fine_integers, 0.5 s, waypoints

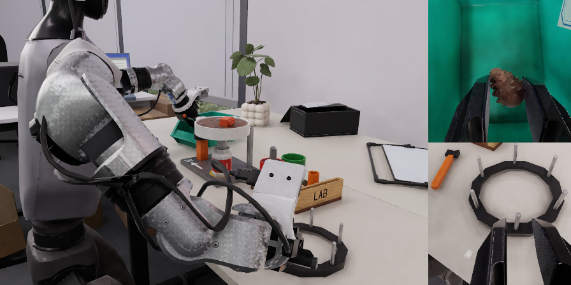R 186 -342 64, 74 47 -49, 53 -85 0, 21. L 396 286 51, 56 13 -82, 22 -98 -1, 26. Camera -116 -660 327, 49 82 -29, 86 -51 0
18620,-34225,6366,-23948,-6939,-14028,2118,39571,28614,5056,-29137,-3189,-9125,2583

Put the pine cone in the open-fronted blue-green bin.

18709,-34269,6446,-23950,-6929,-13982,2248,39579,28707,5113,-29134,-3151,-9159,4082
